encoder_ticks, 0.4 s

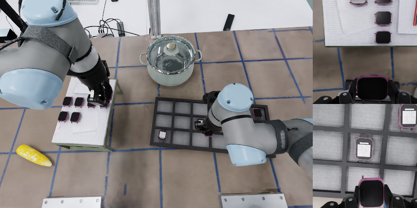R joints 95 -97 131 -125 -90 7, 361 -208 116, 0 0 -100, -3 -100 0, 38. L joints -99 -87 -97 -86 90 -95, 445 159 317, 0 0 -100, 100 -8 0, 51. Camera 178 -25 813, 41 4 -91, -2 -100 -5
3129,946,3543,622,1021,2130,38,917,1057,945,1075,3073,967,51

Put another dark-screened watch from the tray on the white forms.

3259,1009,3361,741,1018,2261,19,917,1057,945,1075,3073,967,19
